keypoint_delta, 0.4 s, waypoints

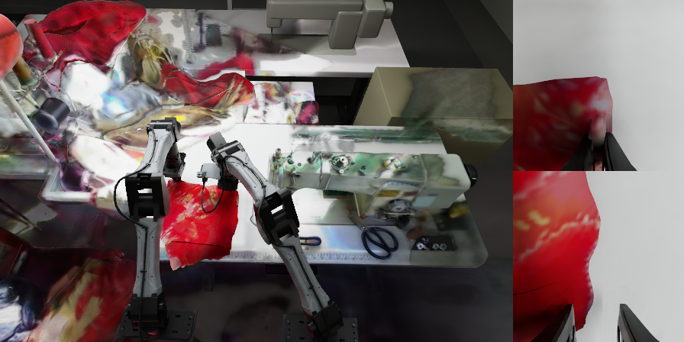R -88 951 582, -7 98 18, 11 -17 98, 29. L -281 962 611, -1 99 -10, 14 10 98, 9. Camera 984, 1 83 56, 100 -1 0

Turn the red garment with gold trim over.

R501515499502501487502503497 L500500500499499491501501509
